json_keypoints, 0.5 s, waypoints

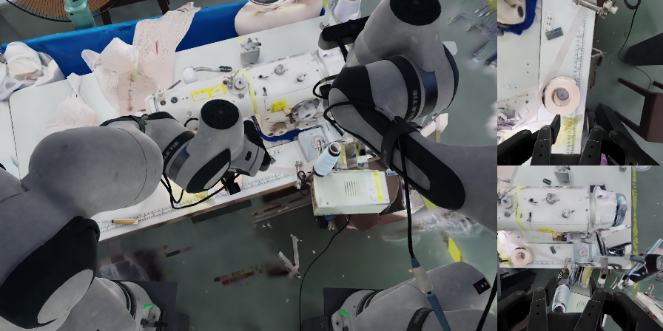R 431 -189 350, 16 6 -99, 34 -94 0, 54. L 324 64 116, 0 0 -100, -91 -42 0, 43. Camera -45 12 1139, 37 -1 -93, 3 -100 2
{"right": {"points": [411.5, -195.5, 468.2, 418.6, -154.2, 349.9, 443.6, -223.6, 350.2]}, "left": {"points": [324.0, 64.2, 235.7, 295.2, 50.9, 115.7, 352.4, 77.6, 115.6]}}

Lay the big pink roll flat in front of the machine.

{"done": true}
